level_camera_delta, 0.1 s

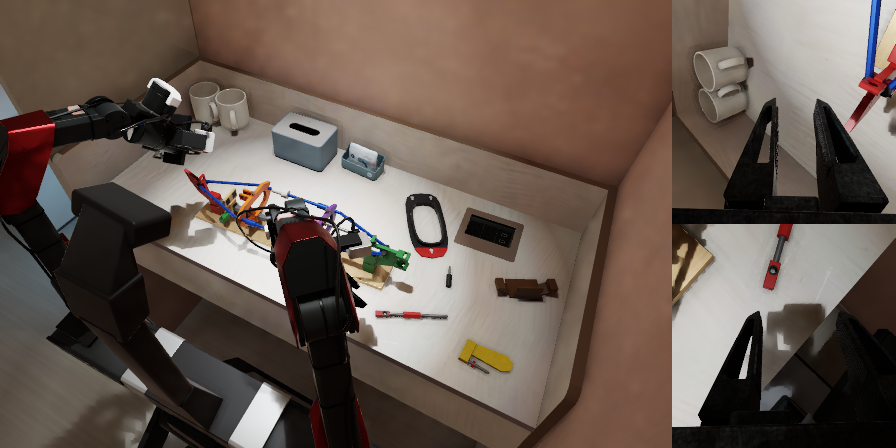R 43 745 492, 66 75 3, 26 -19 -95, 44. L -307 655 823, 33 71 62, -17 69 -70, 19. Camera 854, 0 74 67, 100 0 0

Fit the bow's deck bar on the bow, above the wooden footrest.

R503524507504511487501 L500500500500500500499
